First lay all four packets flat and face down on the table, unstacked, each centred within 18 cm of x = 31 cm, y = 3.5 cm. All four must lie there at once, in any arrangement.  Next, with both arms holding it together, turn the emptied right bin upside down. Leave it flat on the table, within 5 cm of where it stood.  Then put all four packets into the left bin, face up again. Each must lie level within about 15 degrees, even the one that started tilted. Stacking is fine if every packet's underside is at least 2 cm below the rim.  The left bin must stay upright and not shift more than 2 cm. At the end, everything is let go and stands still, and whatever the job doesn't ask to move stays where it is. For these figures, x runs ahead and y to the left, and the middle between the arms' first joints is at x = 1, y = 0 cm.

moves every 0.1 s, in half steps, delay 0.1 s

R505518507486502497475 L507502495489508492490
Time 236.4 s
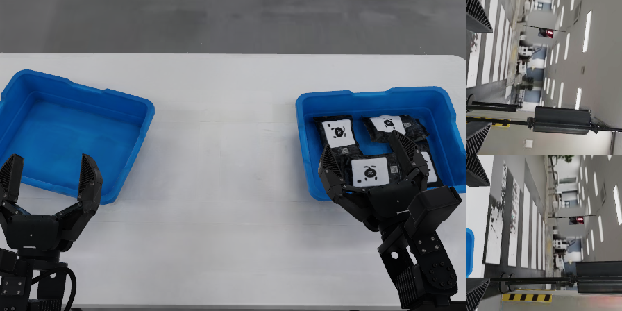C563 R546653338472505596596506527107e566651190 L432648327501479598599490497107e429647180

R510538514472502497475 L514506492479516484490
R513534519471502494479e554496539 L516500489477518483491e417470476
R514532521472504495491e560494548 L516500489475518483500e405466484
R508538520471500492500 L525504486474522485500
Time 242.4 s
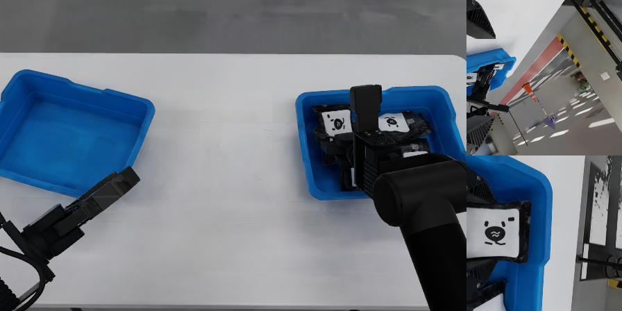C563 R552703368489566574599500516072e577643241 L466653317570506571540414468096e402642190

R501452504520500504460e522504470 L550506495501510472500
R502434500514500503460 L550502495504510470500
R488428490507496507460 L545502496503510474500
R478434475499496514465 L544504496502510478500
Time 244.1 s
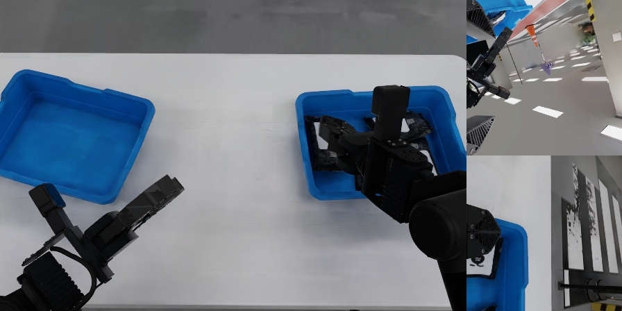C563 R542681358470557576595520523000e583645230 L483654316576477561503408462096e412649198

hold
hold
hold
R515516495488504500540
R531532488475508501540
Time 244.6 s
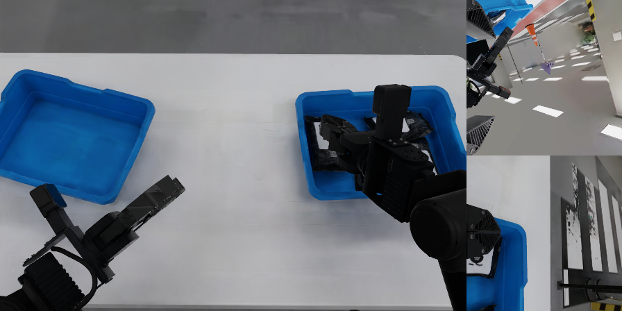C563 R543683357470560574595520522007e583644231 L483654315576477561503408461096e412649198

R525520495484506501540
R523516498485506501540
R524526492481506503540
R525522495484506501532
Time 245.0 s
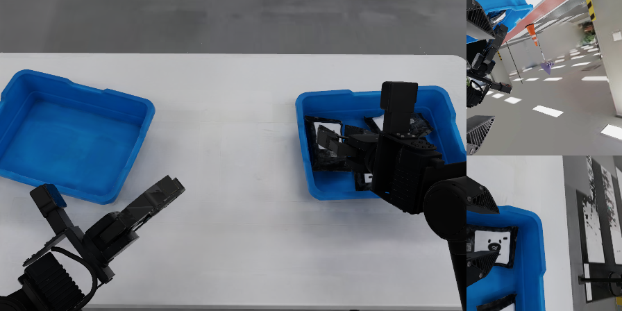C563 R548688355472569566596524515064e582643234 L483654315576477561503408461096e412649198

R515512499490504500518
R511510498492504500507
R513514496489504502500
R513514496489502502500
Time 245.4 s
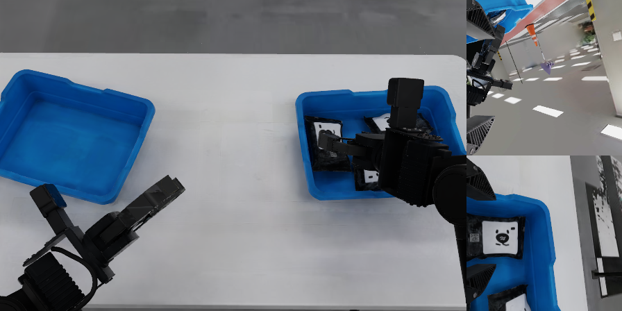C563 R551690354474574562596525511081e582642238 L483654315576477561503408461096e412649198

R511512498492502500500
R511512498492502500500
R509512496492504500500
R509510498492504500500
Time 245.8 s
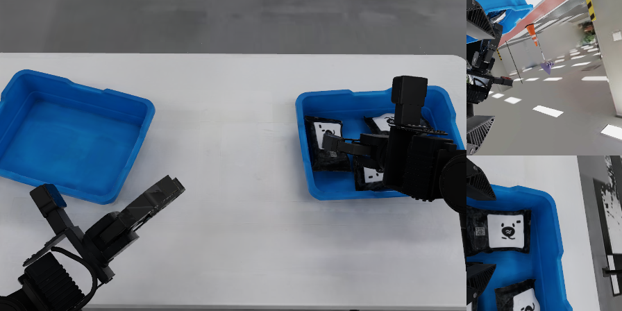C563 R554692354475578558596525508081e582641240 L483654315576477561503408461096e412649198

R503508496e509492506
Re512494500
R504506499
R500504498
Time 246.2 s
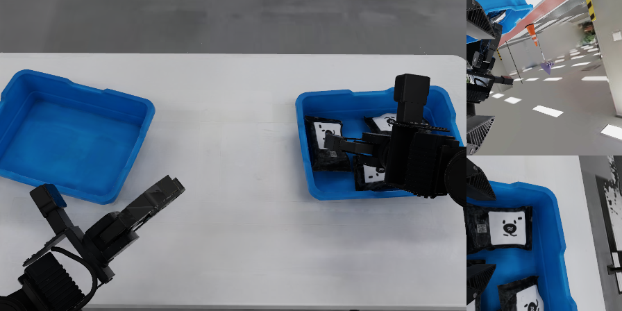C563 R554693354475578557596526507081e581641242 L483654315576477561503408461096e412649198

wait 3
R471496505
R441490509500498498500
R420482513
R447484510500498498500
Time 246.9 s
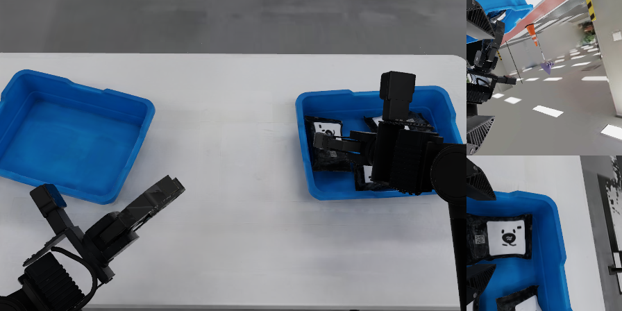C563 R546692355476579556597525506081e578641244 L483654315576477561503408461096e412649198

R447484512e488492522
R438484515500498498500e487490526
R430488513499496496500
R451490509
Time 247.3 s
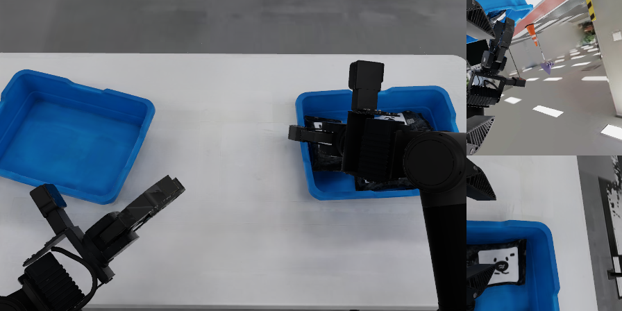C563 R534690357477580556597523507081e573641248 L483654315576477561503408461096e412649198

R460512507
R470538507500498498500e503496505
R473560501e510496500
R496572499
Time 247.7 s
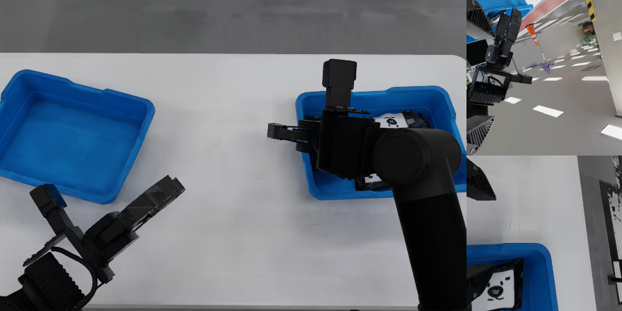C563 R527695359476579556597523509081e570640249 L483654315576477561503408461096e412649198

R507552497
R505540493
R508536500
R517538497
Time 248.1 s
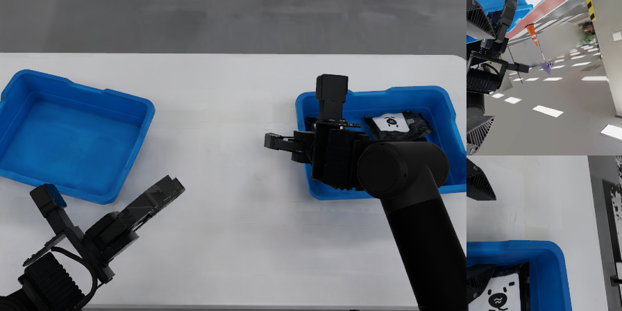C563 R527703359476579556597523509081e571640249 L483654315576477561503408461096e412649198

R523534494
R527512497
R527492499e526490501
R512454500e524488505
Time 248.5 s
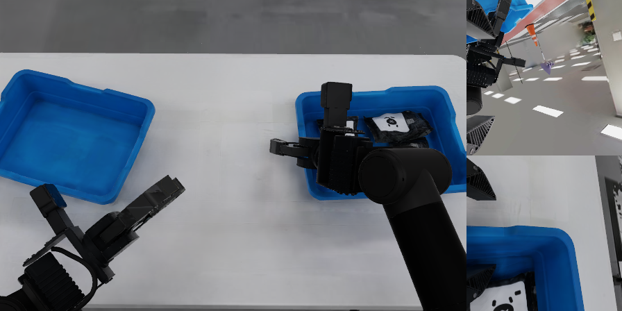C563 R531706358476580555597523509082e573640249 L483654315576477561503408461096e412649198

R501422504
R501406504
R511408504502502498500
R541452498503502494500
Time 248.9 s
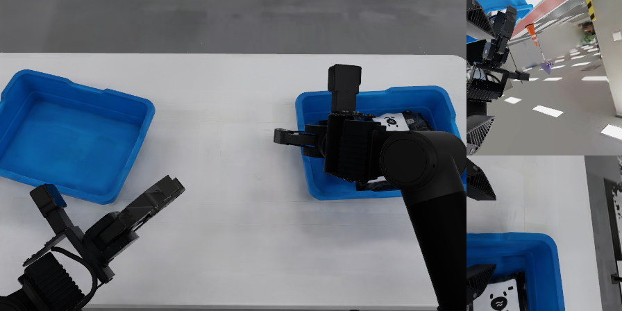C563 R533691357478581554597521508082e577638249 L483654315576477561503408461096e412649198

R558490493503500493500
R573516481500500490500
R545508488
R536508493501502496500
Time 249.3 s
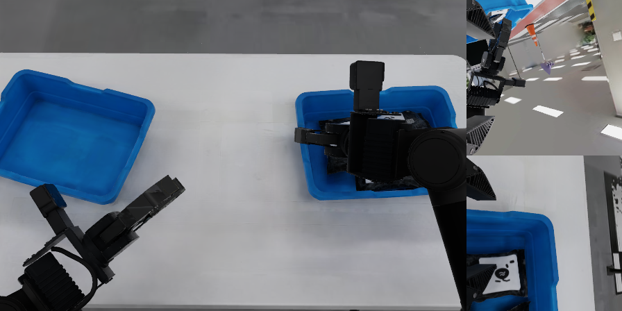C563 R543691355481581555598517509082e582637247 L483654315576477561503408461096e412649198

R536510493501500494500
R540510491501500494500
R532508494
R523508494501500496500
